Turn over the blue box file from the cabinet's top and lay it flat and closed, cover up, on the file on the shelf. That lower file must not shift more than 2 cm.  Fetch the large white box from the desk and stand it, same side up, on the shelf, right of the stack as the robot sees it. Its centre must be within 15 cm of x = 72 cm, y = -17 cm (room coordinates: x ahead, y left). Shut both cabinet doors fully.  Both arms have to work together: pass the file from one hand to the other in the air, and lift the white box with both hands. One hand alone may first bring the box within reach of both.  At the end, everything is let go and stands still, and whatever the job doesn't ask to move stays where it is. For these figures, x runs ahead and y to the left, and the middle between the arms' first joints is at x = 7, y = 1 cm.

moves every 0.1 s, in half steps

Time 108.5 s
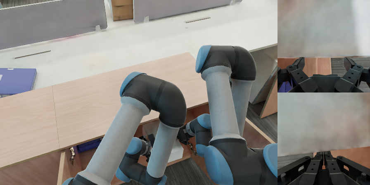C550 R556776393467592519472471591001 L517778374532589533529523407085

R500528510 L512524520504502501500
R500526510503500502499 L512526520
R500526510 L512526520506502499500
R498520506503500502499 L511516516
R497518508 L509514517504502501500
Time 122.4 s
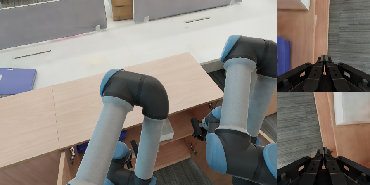C550 R584772395480597513482483597001 L485775360511596525536519409001

R511474496 L483472487
R511474496497504500499 L483472487498496499499
R510480497 L486478492
R508480496 L486480492500496497499
R510478497499502502499 L485478491
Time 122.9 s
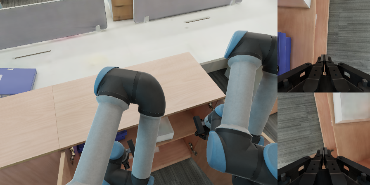C550 R586768394480597512484484597001 L482771357512596524539518410001

R511472496 L481472485500496497499
R512472497498504503499 L481472488500496497499
R511474496 L481472488
R512474497 L481474488500496497499
R511474496499502502499 L480472487
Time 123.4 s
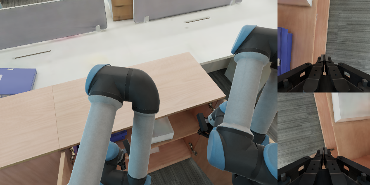C550 R589762394479597512486485598001 L478765354513596524542517411001

R511472496 L481472485498496499499
R507480498 L487480490
R507482498499502502499 L487482490498496499499
R510480497 L485480491
R512474497499504502499 L480474487500496497499
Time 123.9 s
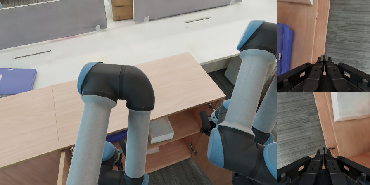C550 R591758393478597511488486598001 L475761351513596523544516411001

R512474497499502502499 L480474487500496497499
R512474497496504502499 L481474485500496497499
R511474499 L481474485500496497499
R511472499 L481474485500496497499
R512474497499502502499 L480474487
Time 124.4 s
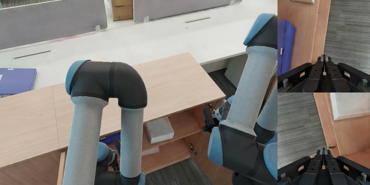C550 R594753393478597510490488599001 L470756348514596524547515413001

R508482496 L486480492498498499499
R508484499 L486480492498498499499
R508480499499502502499 L485480491500496497499
R513474500 L480474487500496497499
R511474499498504503499 L478476486500496497499
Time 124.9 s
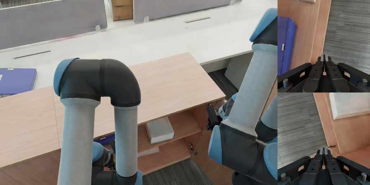C550 R597748393477597509492489599001 L466751346515596523549513414001

R513476500 L480474487500496497499
R513474500498504503499 L480476487500496497499
R514474498 L480474487500496497499
R511474499498502503499 L478474486500496497499
R508482499 L483480489
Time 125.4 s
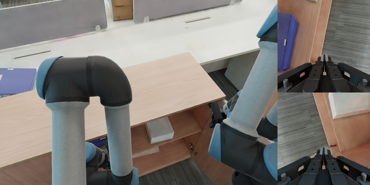C550 R600743393475597508494491599001 L462747343516596523552512415001

R503490500 L492488494
L498496499
hold
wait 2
R506492499500502500499 L492490494500498497499
R512484501499504502499 L485482491
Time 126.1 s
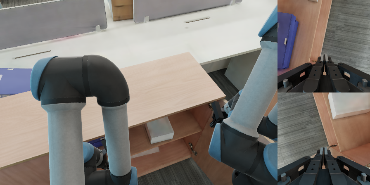C550 R601741393474596507495491599001 L460745342517596523553511416001

R516478502 L479476488500496497499
R515476504499502504499 L479476488500496497499
R515476504499502504499 L477478487500494497499
R515478504 L477478487
R516478502499502502499 L479478488500496497499
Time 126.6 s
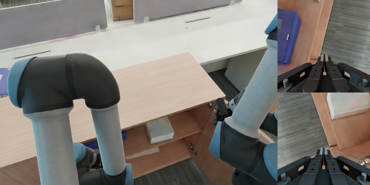C550 R604736394472596507497492600001 L455740340518595524555510417001

R516478505499502502499 L479478488498496496499
R514482505 L485484491
R514484505499502502499 L483484492500496497499
R515482504498504503499 L481482492
R518478506 L476478489500496497499
